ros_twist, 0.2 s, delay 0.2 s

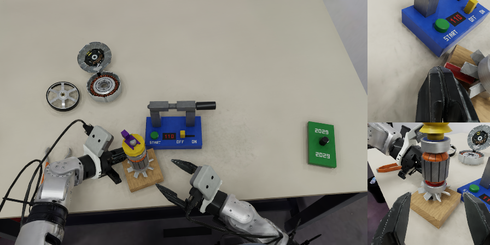R 275 10 94, 71 70 -2, 70 -71 -1, 58. L 376 88 36, 35 -79 -50, -84 -51 21, 0. Camera 60 31 687, 48 -12 -87, -25 -97 0

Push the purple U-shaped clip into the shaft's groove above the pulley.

right_twist: {linear: {x: 0.000, y: 0.000, z: 0.000}, angular: {x: 0.00, y: 0.00, z: 0.00}}
right_gripper: {position: 0.060}
left_twist: {linear: {x: -0.001, y: -0.004, z: 0.003}, angular: {x: 0.00, y: 0.00, z: 0.00}}
left_gripper: {position: 0.000}
